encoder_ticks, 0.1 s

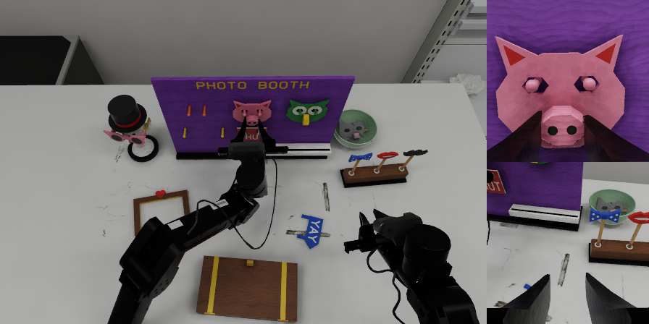R joints 10 47 52 -38 -3 -1, 268 -263 206, 85 16 -50, 19 -98 0, 29. L joints -44 125 87 53 -45 12, 516 -10 206, 99 2 16, 2 -100 -1, 31. Camera 5 0 908, 49 1 -87, 1 -100 -1
2160,2579,2644,1612,2018,2036,29,1550,3468,3043,2652,1536,2183,31

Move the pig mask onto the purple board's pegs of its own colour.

2160,2579,2644,1612,2018,2036,30,1550,3468,3044,2653,1535,2178,43
